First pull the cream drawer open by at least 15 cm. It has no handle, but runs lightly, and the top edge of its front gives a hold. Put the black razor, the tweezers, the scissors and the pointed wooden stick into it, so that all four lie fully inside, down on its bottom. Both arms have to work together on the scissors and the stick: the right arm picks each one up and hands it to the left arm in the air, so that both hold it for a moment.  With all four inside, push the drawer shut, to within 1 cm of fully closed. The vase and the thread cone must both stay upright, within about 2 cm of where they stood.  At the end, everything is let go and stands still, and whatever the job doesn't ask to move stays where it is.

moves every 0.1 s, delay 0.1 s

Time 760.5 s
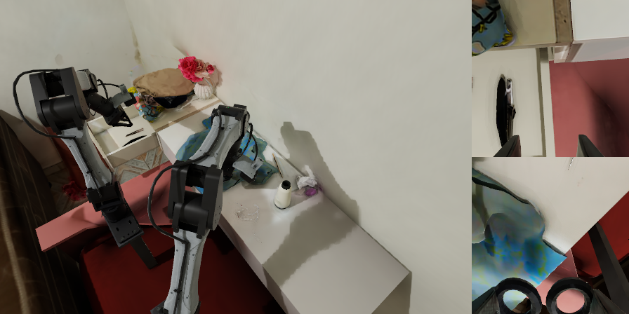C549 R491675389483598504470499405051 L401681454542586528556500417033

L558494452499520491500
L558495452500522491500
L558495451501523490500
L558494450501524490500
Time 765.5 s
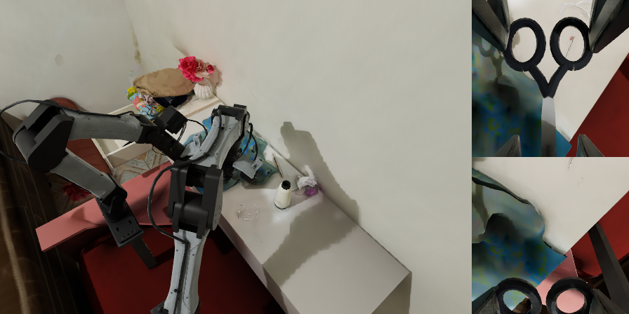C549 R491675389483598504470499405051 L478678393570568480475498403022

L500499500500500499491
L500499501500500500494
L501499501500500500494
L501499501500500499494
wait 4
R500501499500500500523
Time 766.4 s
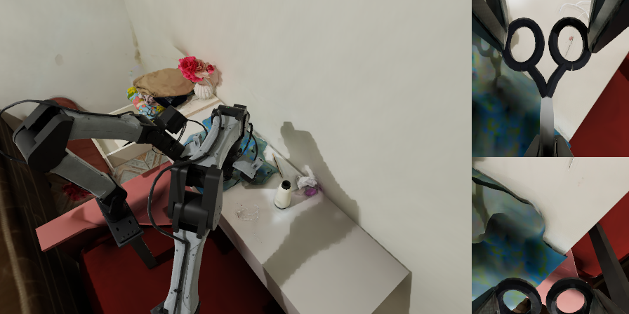C549 R491675389483598504469499405051 L478678393570568480475498403008

R500501499500500500523
R500500499500500500519
hold
R500502499
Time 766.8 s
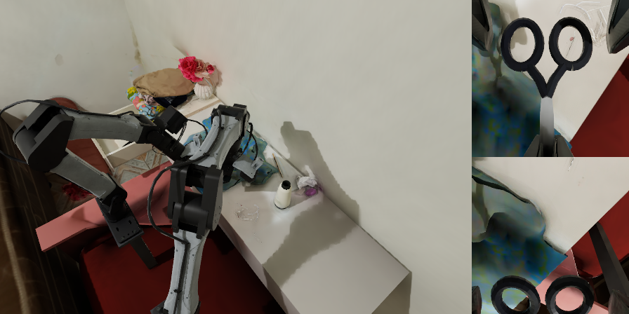C549 R491674389483598504469499405072 L478678393570568480475498403008

R500502499
R500502499
R500502499
R501496499502500500500 L492500502
R502490498505500499500 L485500505
R504481499509499498500 L475500509500499500494
R506475501512497497500 L469499512
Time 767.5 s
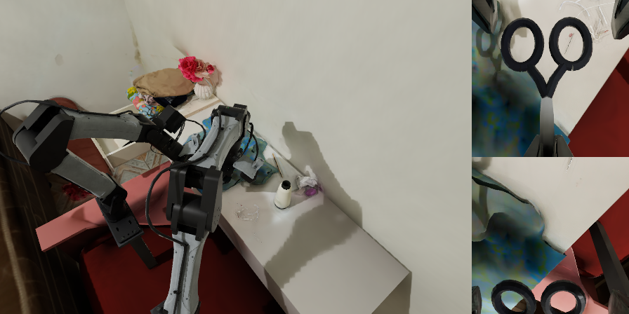C549 R492673388484598507469502405072 L475679394570568479476495403008

R510480503512490494460 L462498520504497498494
R515488504511483492460 L459499526505494497494
R521501507508472487477 L455500535506490497494
R528509509506464483500 L452501539506487498494
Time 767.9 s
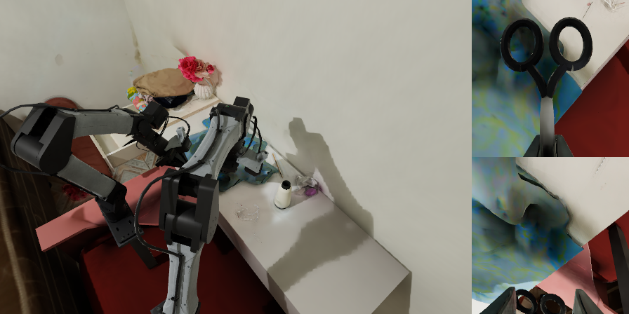C549 R496665390488597521477518404032 L462679402571569486487493401008

R532512510505458479500 L450503543505486498494
R534515510504455477500 L450503545505486498494
R534519511503454476500 L450500548506486499494
R534522510501453476500 L450499548506485499494
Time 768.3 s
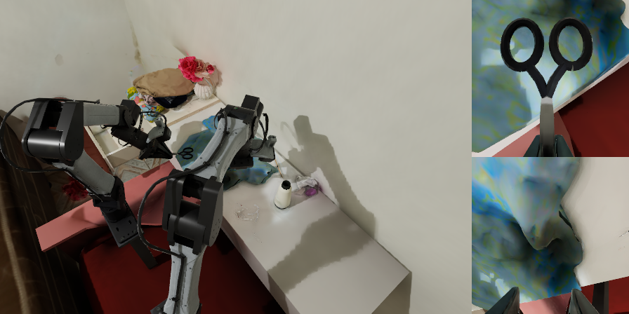C549 R505664394497595531517531406029 L444682416573568502509493401008

R533524510500453476500 L450500549506484500494
R533527510500453476500 L449501548504483500494
R532531510499453477500 L448501548503483500494
R531533510498453477500 L447501550504482500494
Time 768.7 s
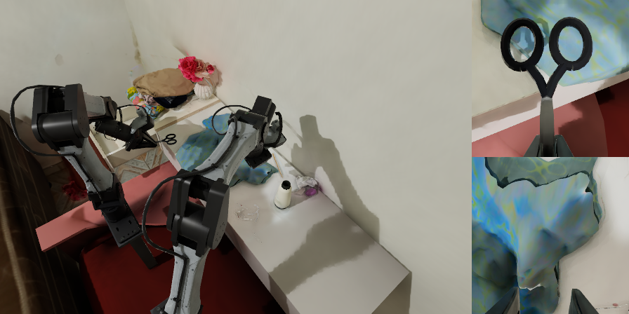C549 R516664399505591541561529427029 L427684431571568518530494405008

R530533511498452477500 L446502549503482500494
R528533512499452478500 L446502547501481500494
R526533513499451479500 L444502546500482499494
R525533513500451479500 L443503544500484499494
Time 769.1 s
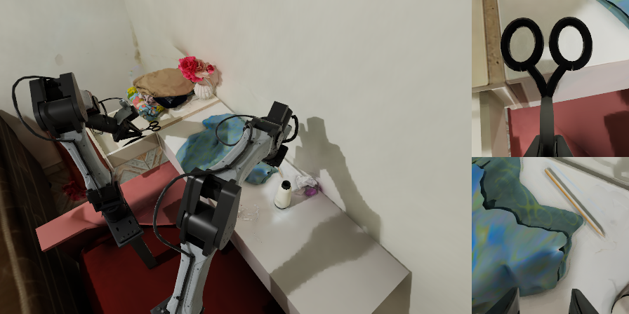C549 R529667402510587548591512460029 L409686447565568534549498413008

R524533518501451479500 L440504542500488499494
R524530523503451479500 L439505539500491500494
R518533529503460484500 L438505536500495500494
R511538532503469488500 L438506533
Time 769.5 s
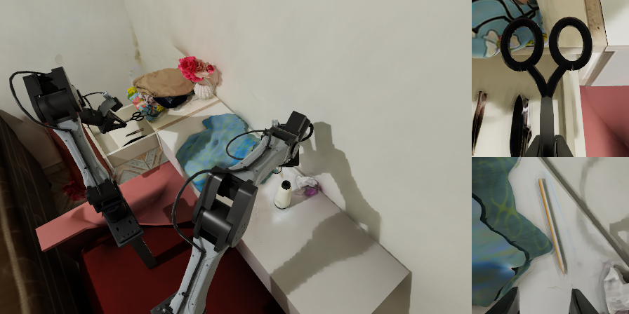C549 R538674406505585553600492502029 L389689461560568542561496421008

R502540530502480494500 L441507531503501501494
R497539526501487498500 L445506528504502502494
R495528519500492500500 L456507524504502502494
R495519514501494500500 L464508522504502502494
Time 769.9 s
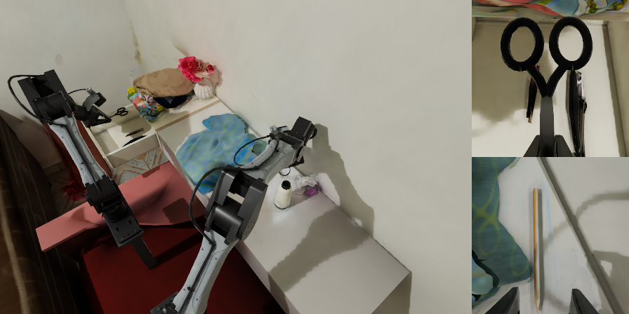C549 R542682412502583555597484519029 L370693471560568543562495422008

R495513511501495501500 L477513519503502501494
R494513511501496501500 L486517517
R494513510500496502500 L498522515
R494514509500496502500 L506524514
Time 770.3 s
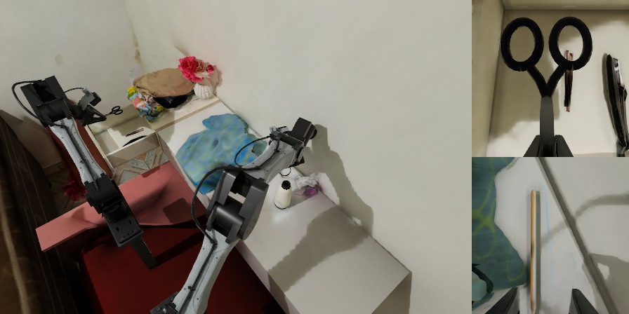C549 R542683413502583556596483521029 L362698478559568544561497421008

R493513507500497502500 L517534518
R493510504 L529542522
R495505504 L539550519496500496494
R498502502 L542554513493500494494
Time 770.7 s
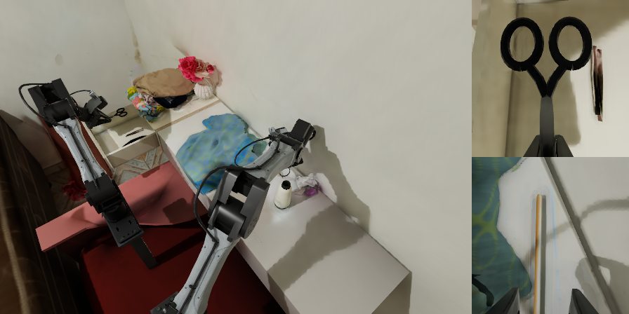C549 R541686415500583556596485523029 L364708486556568548561506421008

L532544506492499494494
L522532503493498495494
L516524502495498497494
L515522503496498498494
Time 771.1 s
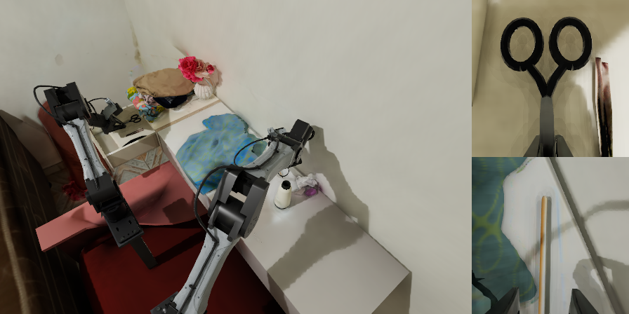C549 R540687415499583556596485524029 L373720490558567546560501420008

L514519499495499497494
L512516495494499497494
L508512494495500498494
L505508495497500499494
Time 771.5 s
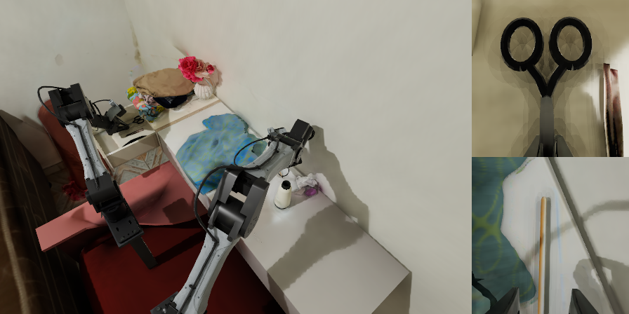C549 R540686415499583556596485524029 L375723491559567546561500421008

L505507495497500499494
L505508495497500499494
L505507496
L504506497
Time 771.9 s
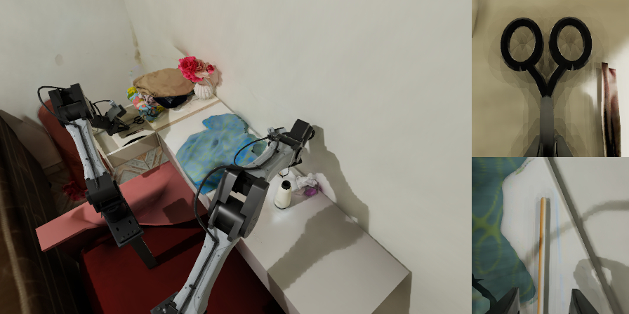C549 R540686415499583556596485524029 L376724491559567545561499421008

L503504498
L501502499
hold
hold
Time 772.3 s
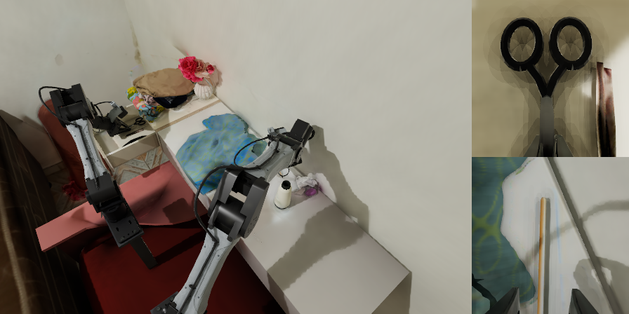C549 R540686415499583556596485524029 L377725490559567544561498421008

hold
L500500499500500500522
L500500500500500500522
L500499500500500500515
hold
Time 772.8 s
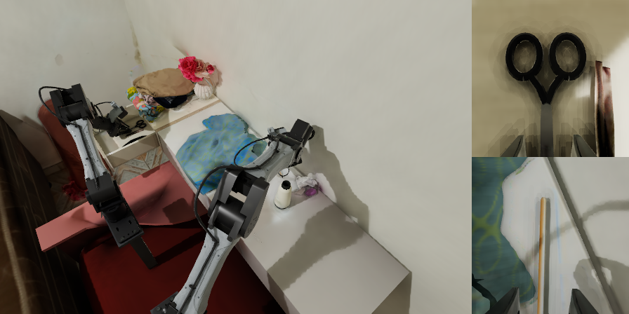C549 R540686415499583556596485524029 L377725490559567544561497421028

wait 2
L497490504502500501500
L495480507504500502500
L490470504504500502500
L484460501505500503500
L472444493505500503500
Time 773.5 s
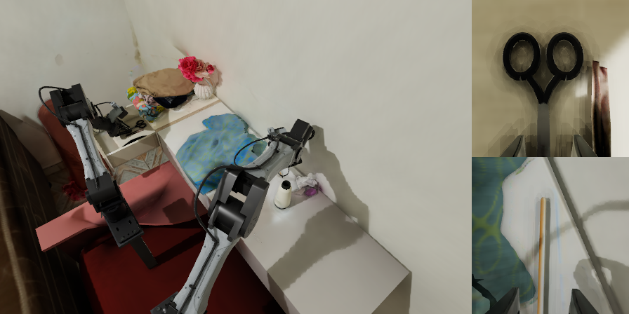C549 R540686415499583556596485524029 L377725489560568542561495421028

L461431487506500504500
L451427484508500504500
L448428486511500506500
L460436489512502507500
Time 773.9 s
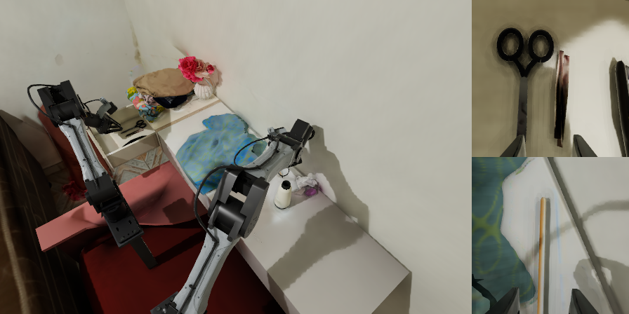C549 R540686415499583556596485524029 L370712481563568538562487423028

L473442491511504507500
L487448491510505507500
L495452491510506508500
R499505505 L508457486508507508500
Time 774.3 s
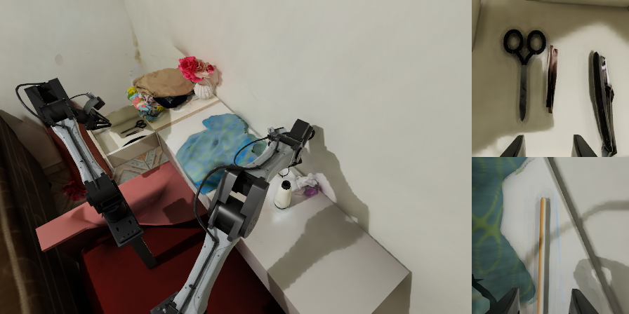C549 R540686415499583556596485524029 L366701475563568538560489421028

R499510509 L520463480505508508500
R498519515 L535468476503509508500
R495527519 L545469476503511509500
R493527518 L552469477503512510500
